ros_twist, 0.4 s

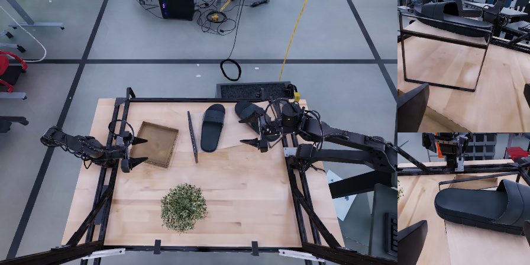R 66 -159 242, 2 94 -33, 100 -3 -3, 80. L 8 239 181, 16 -97 -20, -96 -20 21, 80. Camera -251 4 931, 41 1 -91, 1 -100 -1

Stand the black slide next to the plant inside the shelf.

right_twist: {linear: {x: 0.159, y: 0.067, z: -0.045}, angular: {x: -0.46, y: -0.02, z: -0.13}}
right_gripper: {position: 0.080}
left_twist: {linear: {x: 0.000, y: 0.000, z: 0.000}, angular: {x: 0.00, y: 0.00, z: 0.00}}
left_gripper: {position: 0.080}
